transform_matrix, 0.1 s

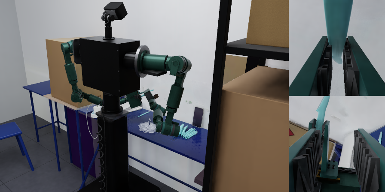R 371 35 260, 74 66 -14, 21 -43 -87, 27. L 413 96 268, 63 -70 34, 11 -35 -93, 10. Camera -1037 -1085 920, 72 60 -34, 64 -77 0
right matrix: 0.638 0.215 0.740 0.371 -0.616 -0.435 0.657 0.035 0.463 -0.875 -0.145 0.260; gripper: 0.027
left matrix: -0.773 0.108 0.625 0.413 -0.618 -0.350 -0.704 0.096 0.143 -0.930 0.337 0.268; gripper: 0.010

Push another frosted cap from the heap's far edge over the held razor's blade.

right matrix: 0.662 0.315 0.680 0.378 -0.416 -0.600 0.683 0.034 0.623 -0.735 -0.267 0.225
left matrix: -0.773 0.113 0.625 0.409 -0.620 -0.347 -0.704 0.102 0.137 -0.931 0.338 0.272; gripper: 0.000
